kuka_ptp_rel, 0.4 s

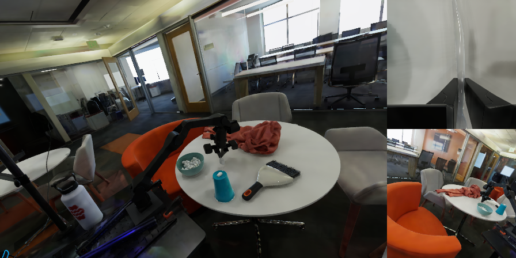R joints -15 149 134 -82 -14 -73, 467 -79 53, -4 26 -96, 84 -51 -17, 4. Camera -70 -669 589, 53 76 -38, 73 -63 -25

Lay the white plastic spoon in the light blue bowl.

PTP_REL {A1 1.04, A2 -5.20, A3 -7.64, A4 5.12, A5 1.00, A6 6.34}
GRIP(0.0)
